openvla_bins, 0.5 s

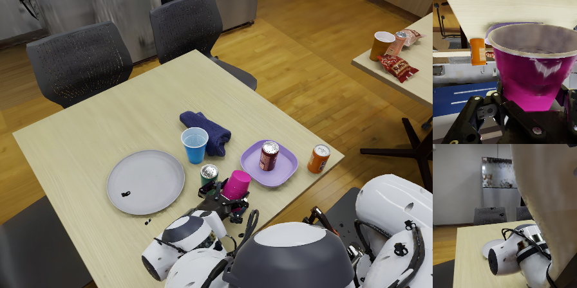R 61 129 910, 60 -42 68, -78 -49 38, 68. Camera 907, 0 -64 -77

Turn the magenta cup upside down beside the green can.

129 138 141 129 128 127 199
